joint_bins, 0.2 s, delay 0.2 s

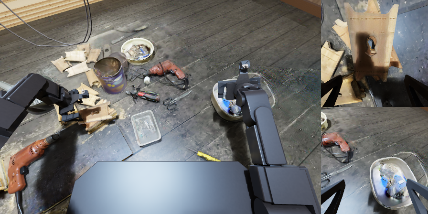R joints -6 11 0 -95 -1 1 45, 600 -274 303, 83 -9 -55, 0 -99 17, 99. L joints 37 -39 -35 44 -12 -70 -12, 546 411 168, 7 -19 -98, -95 -30 -1, 99. Torso joints 327. Base. Camera 217 24 769, 50 0 -87, 0 -100 0

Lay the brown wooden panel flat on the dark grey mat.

128 128 128 128 128 128 128 253 131 131 123 123 123 129 134 254 128 128 128 128
